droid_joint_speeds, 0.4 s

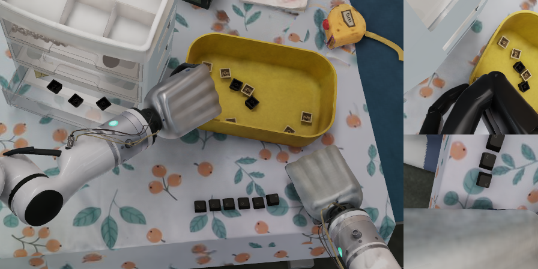R joints 25 -90 -13 -103 -57 83 -60, 276 -271 7, 0 7 -100, 94 33 2, 25, tips -11 98 113, -27 120 138, -27 80 81, -39 88 64, -56 85 55. L joints -70 -115 -8 -61 70 47 64, 426 -86 48, 38 -7 -92, 29 -94 19, 3, tips 1 100 105, 23 108 136, 24 80 83, 37 88 66, 53 88 56. Camera 2 9 866, 41 -13 -90, -7 -99 11

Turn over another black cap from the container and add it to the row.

[0.02, 0.31, -0.07, 0.32, -0.47, -0.45, 1.27, 0.69, 0.000, 0.000, 0.000, 0.000, 0.000, 0.000, 0.000, 0.000, 0.000, 0.000, 0.000, 0.000, 0.000, 0.000, 0.000, 0.00, 0.00, 0.00, 0.00, 0.00, 0.00, 0.00, 1.00, 0.000, 0.000, 0.000, 0.000, 0.000, 0.000, 0.000, 0.000, 0.000, 0.000, 0.000, 0.000, 0.000, 0.000, 0.000]
